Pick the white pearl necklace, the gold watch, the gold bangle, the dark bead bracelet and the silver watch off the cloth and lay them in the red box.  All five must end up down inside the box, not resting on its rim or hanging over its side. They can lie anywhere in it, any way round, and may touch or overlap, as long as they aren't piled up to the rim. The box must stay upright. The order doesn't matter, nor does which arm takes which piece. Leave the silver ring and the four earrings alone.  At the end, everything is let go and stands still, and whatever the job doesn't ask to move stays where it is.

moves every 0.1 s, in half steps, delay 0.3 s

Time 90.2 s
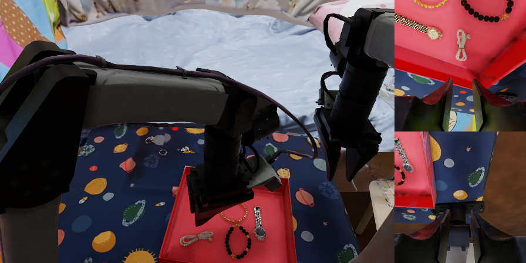C538 R562600346501600499600499492028 L499617337500600501528500404027

L464472468
L466474472
L470472474
L472474476
L472474474
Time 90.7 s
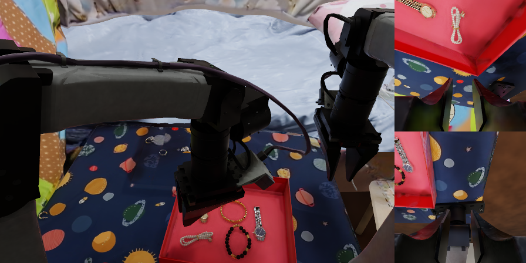C538 R562600346501600499600499492028 L494612333500600500528500404027

L474476476
L479476479
L483478485
L485478487
L485478487
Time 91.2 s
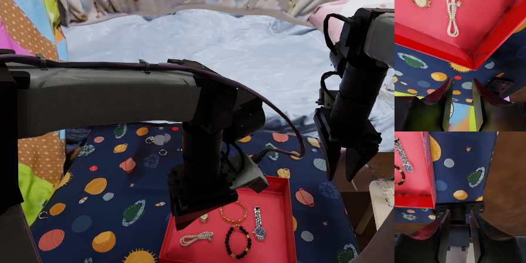C538 R562600346501600499600499492028 L491612330500600500528500404027

L485478487
L485478487
L485478487
L487482489
L491488491
L496496494
hold
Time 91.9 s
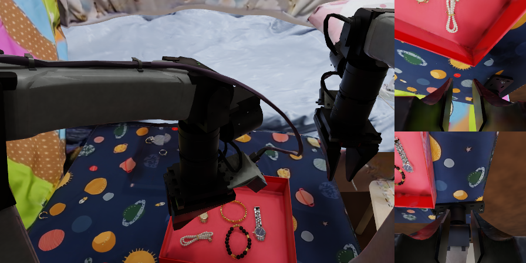C538 R562600346501600499600499492028 L490610329500600501528500404027

hold
hold
hold
hold
hold
